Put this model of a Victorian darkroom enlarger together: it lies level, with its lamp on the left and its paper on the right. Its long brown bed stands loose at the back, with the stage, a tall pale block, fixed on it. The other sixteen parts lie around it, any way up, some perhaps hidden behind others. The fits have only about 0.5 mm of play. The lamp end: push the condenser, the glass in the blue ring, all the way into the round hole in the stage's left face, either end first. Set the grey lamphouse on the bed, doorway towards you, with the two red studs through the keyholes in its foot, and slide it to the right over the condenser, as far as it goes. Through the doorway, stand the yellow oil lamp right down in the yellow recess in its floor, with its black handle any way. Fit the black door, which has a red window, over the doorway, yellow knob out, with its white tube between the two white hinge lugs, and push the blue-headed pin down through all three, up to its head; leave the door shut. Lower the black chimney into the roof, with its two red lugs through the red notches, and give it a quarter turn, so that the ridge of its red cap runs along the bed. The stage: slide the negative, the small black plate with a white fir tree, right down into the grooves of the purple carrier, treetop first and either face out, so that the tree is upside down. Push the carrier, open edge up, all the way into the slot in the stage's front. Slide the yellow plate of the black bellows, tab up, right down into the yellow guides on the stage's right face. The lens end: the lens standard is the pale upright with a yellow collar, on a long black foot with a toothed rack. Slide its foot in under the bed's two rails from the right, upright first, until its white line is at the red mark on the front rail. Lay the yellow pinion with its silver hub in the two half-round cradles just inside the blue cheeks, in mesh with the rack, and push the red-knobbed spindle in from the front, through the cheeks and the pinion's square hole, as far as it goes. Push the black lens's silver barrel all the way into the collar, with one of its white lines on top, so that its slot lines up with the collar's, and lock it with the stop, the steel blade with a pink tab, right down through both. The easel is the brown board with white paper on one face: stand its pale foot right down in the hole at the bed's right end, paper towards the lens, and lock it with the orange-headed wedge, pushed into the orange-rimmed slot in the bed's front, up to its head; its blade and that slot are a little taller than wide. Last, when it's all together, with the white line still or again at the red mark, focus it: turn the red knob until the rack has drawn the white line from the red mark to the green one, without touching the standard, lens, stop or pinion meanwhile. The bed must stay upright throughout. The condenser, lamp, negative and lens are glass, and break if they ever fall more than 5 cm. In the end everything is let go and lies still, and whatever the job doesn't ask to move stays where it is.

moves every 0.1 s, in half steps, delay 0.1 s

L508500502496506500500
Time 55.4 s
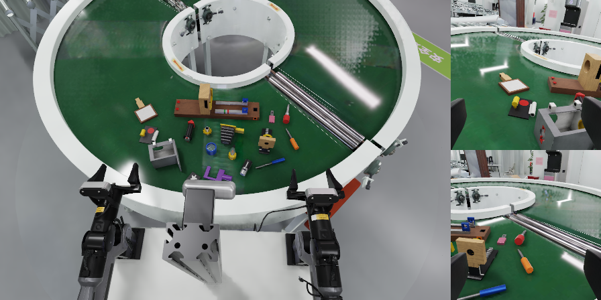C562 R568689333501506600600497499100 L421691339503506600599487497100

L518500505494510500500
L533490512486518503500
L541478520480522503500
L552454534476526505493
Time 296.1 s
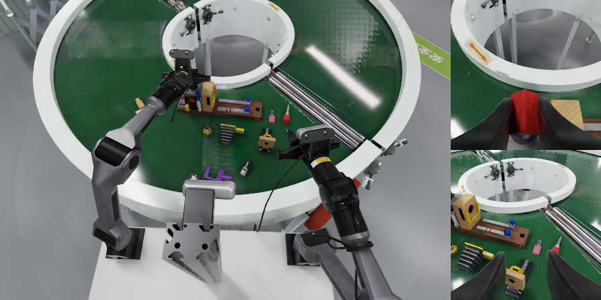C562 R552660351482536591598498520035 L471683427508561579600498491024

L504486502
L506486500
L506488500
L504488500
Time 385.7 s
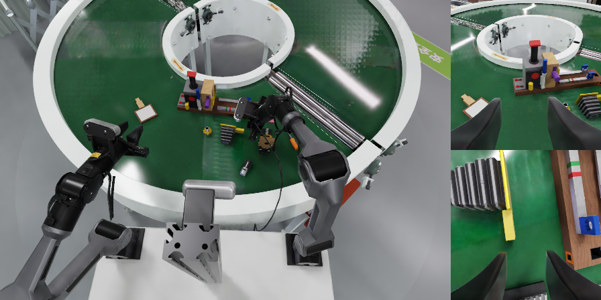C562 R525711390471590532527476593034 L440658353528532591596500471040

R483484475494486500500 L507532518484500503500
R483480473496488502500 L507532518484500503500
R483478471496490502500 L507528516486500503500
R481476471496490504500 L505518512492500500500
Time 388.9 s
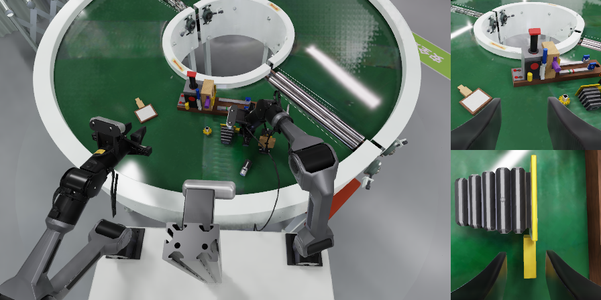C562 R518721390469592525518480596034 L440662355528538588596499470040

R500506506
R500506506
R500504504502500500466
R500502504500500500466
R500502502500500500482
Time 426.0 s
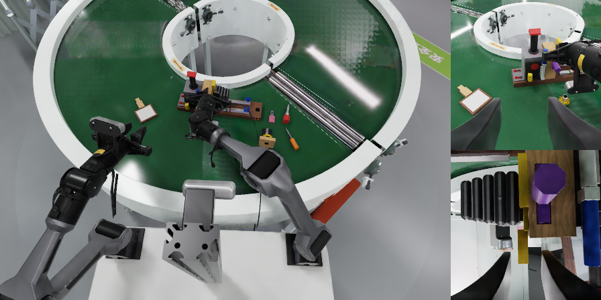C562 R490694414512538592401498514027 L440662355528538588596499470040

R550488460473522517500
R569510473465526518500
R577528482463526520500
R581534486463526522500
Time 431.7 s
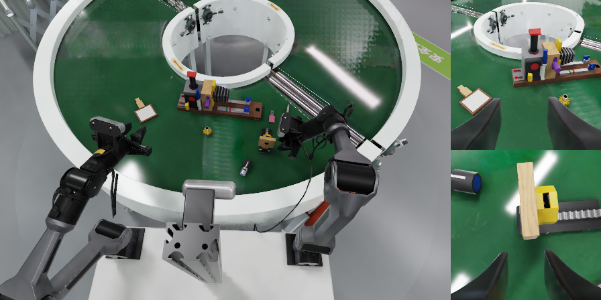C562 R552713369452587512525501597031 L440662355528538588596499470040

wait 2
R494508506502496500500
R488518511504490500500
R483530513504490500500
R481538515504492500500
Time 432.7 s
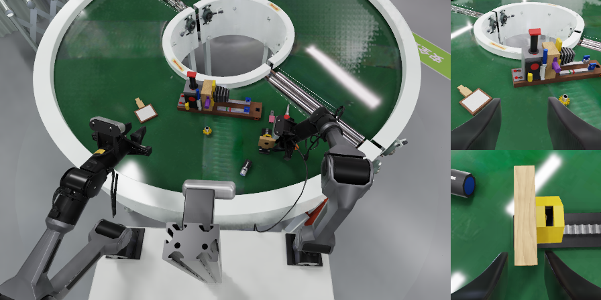C562 R548719371451587510519500598031 L440662355528538588596499470040

R500508500
R500506498
R502504498
R502504498
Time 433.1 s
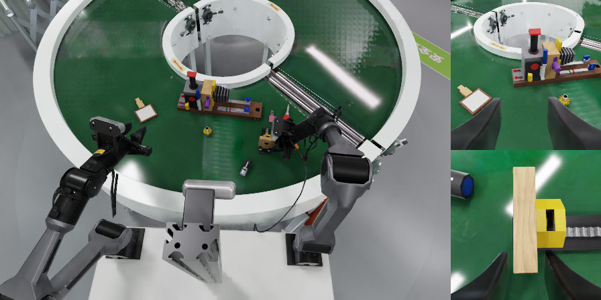C562 R548720372451587510519499598031 L440662355528538588596499470040

R502504498500500500468
R500502498500500500468
R500500500502500500483
R500500500500500500488
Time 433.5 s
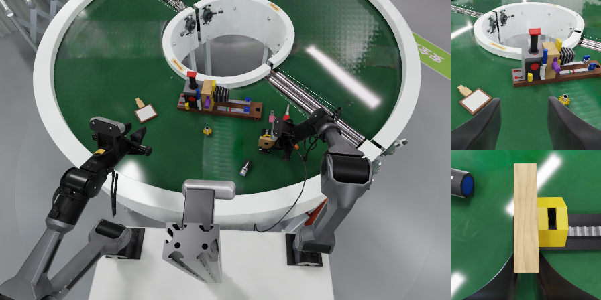C562 R548721371451587510519499598012 L440662355528538588596499470040

R500500500500500500488
R500500500500500500488
R502490500
R502480500
R502468500
R502458500
R502462502
R502472502
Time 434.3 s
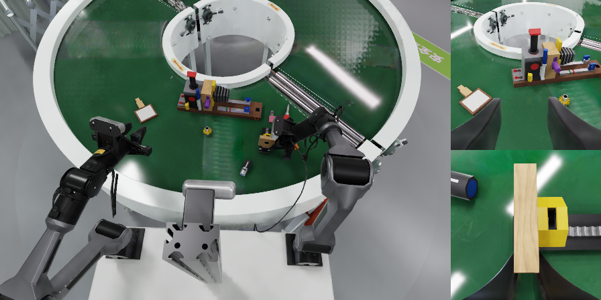C562 R548718371451587510519500598012 L440662355528538588596499470040

R502482502
R502486502
R502486502
R502488502
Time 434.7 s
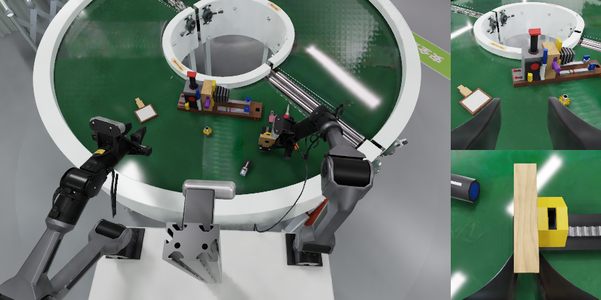C562 R548717371451587509519500598012 L440662355528538588596499470040

R502492502
R502496502
hold
hold
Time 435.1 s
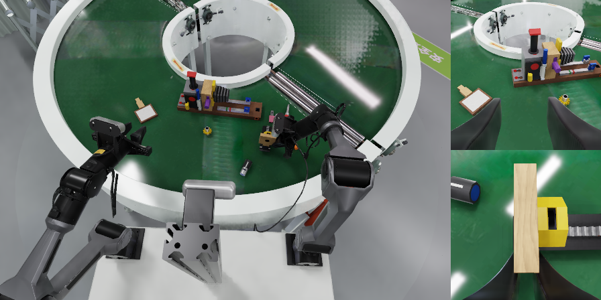C562 R548715371451587510519500598012 L440662355528538588596499470040

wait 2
R506488508502506496490
R513478513502510494490
R518468531500522492490
R518466545500528490490
R517464559499538488490
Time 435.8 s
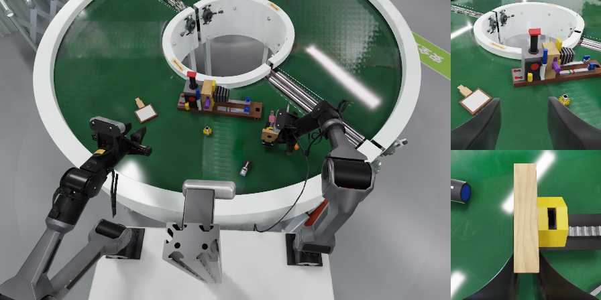C562 R550711374455588514526498597012 L440662355528538588596499470040

R515466567499542486490
R507472572497546488490
R506476574499548488490
R500480574502548490490
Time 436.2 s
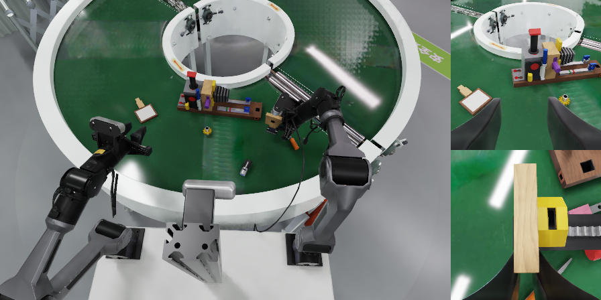C562 R553705385466591522548497588012 L440662355528538588596499470040

R498480574504548492490
R493480572506548494490
R491480572510550494490
R487480569512550495490
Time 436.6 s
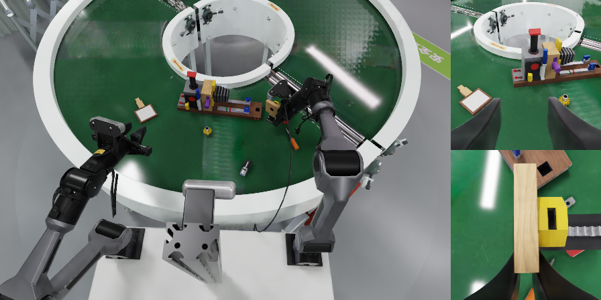C562 R552703394476593526569497572012 L440662355528538588596499470040

R485480569514550497490
R481480569518548497490
R481480569520548497490
R479482565524548499490
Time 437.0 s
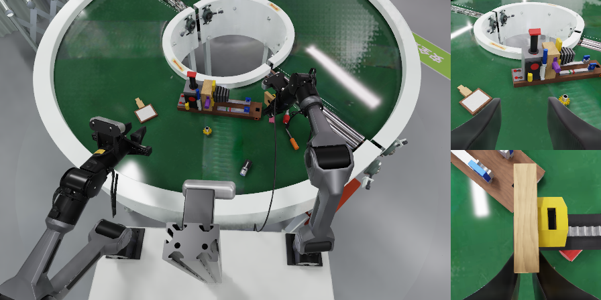C562 R548703401486594530587497550012 L440662355528538588596499470040

R477482563526548501490
R475484559526546501490
R475484557528546501490
R472488551530544503490
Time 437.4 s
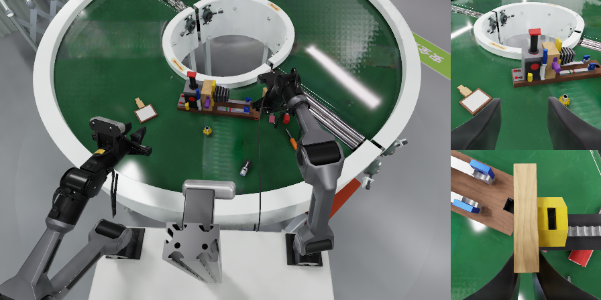C562 R544706406495594534597496524012 L440662355528538588596499470040

R470490547532544502490
R470492541532538502490
R472498535530532503490
R482490533526516501490
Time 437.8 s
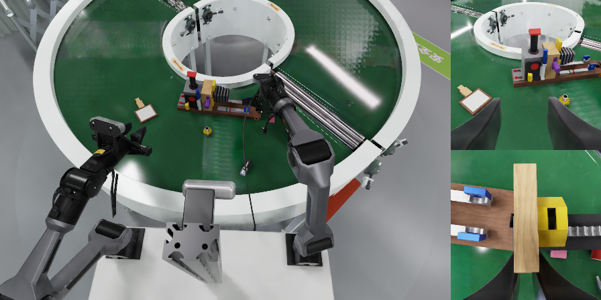C562 R538710408504592540600497496012 L440662355528538588596499470040

R485486531526508499490
R485484529524504497490
R485480529524502497490
R485480529524498497490
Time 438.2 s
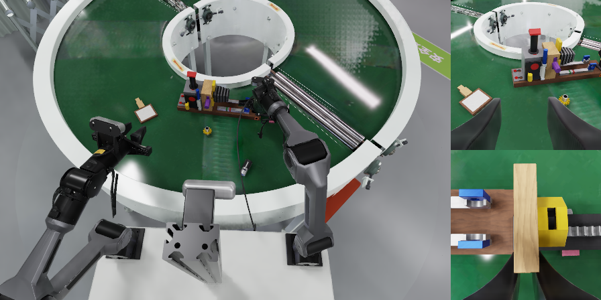C562 R536714408507591541599499485012 L440662355528538588596499470040

R485484527522496497490
R485486525522494497490
R483490523520492495490
R481494521518492495490
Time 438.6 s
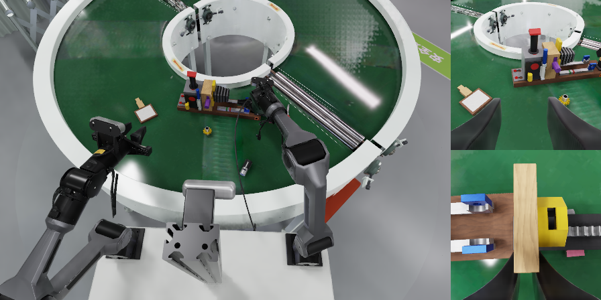C562 R536714409509590544598500481012 L440662355528538588596499470040

R481496519516490495490
R483494519516490495490
R485494519514488495490
R485494519514488495490
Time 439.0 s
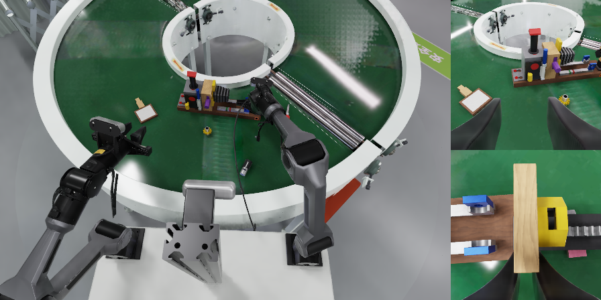C562 R535714409509589545598500480012 L440662355528538588596499470040

R485494519514488495490
R485494519514488495490
R487492517512490497490
R493492512508494500490
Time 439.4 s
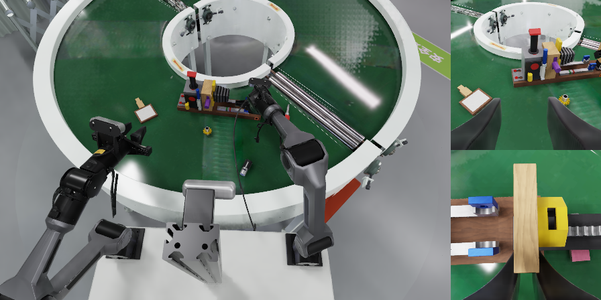C562 R534715410509587548598499483012 L440662355528538588596499470040

R496492510506496500490
R500492508
R500492506
R502492504
